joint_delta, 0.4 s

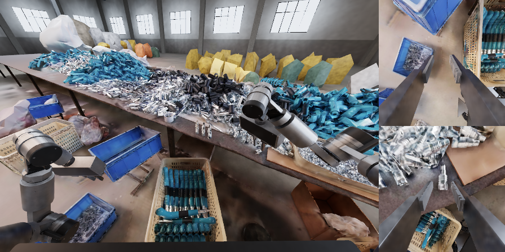R joints -14 78 38 -92 -133 -137 -69, 565 -326 48, 21 -36 -91, -86 -51 0, 31. L joints -120 -83 109 -135 -19 144 -32, 473 395 -56, 28 0 -96, 0 -100 0, 27. Torso joints 164. Base. Camera 137 0 448, 83 -1 -56, -1 -100 1

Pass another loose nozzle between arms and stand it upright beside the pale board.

R487486476488514520522501 L500500500500500500500501 B500500500
